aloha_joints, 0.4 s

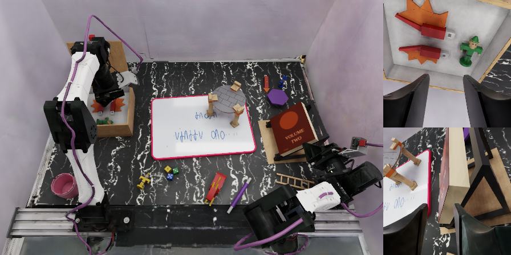R joints -66 48 14 5 -71 7, 219 -399 153, 98 11 -16, 1 -84 -54, 35. L joints 0 122 119 -82 2 74, 418 335 149, 8 -4 -100, -96 -27 -7, 47. Camera -168 12 930, 51 -1 -86, 0 -100 1
[0.003, 2.128, 2.068, -1.430, 0.029, 1.295, 0.51, -1.150, 0.835, 0.249, 0.095, -1.241, 0.123, 0.39]

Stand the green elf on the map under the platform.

[-0.056, 2.185, 1.975, -1.511, -0.107, 1.413, 0.53, -1.150, 0.835, 0.249, 0.095, -1.241, 0.123, 0.40]
